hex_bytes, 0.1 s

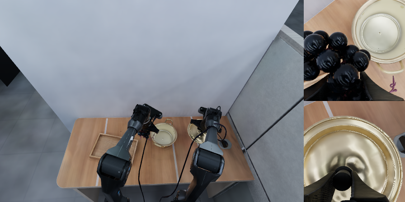R 319 801 483, 9 97 22, 93 0 -37, 22. L -9 772 471, 7 97 22, 84 6 -54, 33. Camera 952, 2 75 66, 100 -3 0

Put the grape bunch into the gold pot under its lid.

800800800800800800FFF85C8608167F8806801FFF
